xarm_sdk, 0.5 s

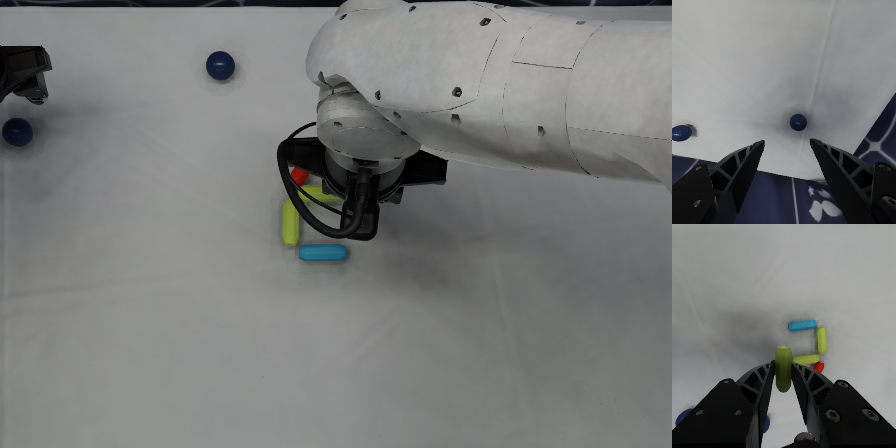R 425 -27 100, 1 0 -100, 13 99 0, 17. L 523 347 106, 17 4 -98, -26 97 -1, 56. Camera 148 -4 847, 31 1 -95, 0 -100 -1
right.set_servo_cartesian([425.1, -26.6, 100.2, 179.8, 0.4, 172.6])
right.set_gripper_position(184)
left.set_servo_cartesian([523.1, 347.1, 105.7, -179.6, 10.3, -164.8])
left.set_gripper_position(598)

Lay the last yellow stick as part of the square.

right.set_servo_cartesian([424.3, -21.1, 51.3, 180.0, 0.3, 178.0])
right.set_gripper_position(33)
left.set_servo_cartesian([527.7, 368.0, 56.8, -179.9, 9.9, -164.7])
left.set_gripper_position(603)
